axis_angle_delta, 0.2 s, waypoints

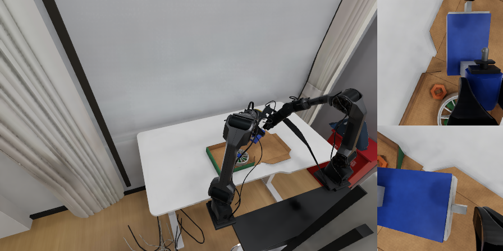R 377 -161 127, 36 19 -91, 59 -81 6, 0. L 316 -31 174, 25 -42 -88, -88 -47 -3, 34. Camera -323 530 961, 70 -20 -69, -28 -96 -1

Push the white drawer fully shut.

right position: 1.4 -2.4 4.2; rotation: 0.46 0.27 -0.85 6.3; gripper: 1.3
left position: -2.2 3.1 1.2; rotation: 0.08 0.78 0.62 8.6; gripper: 2.0
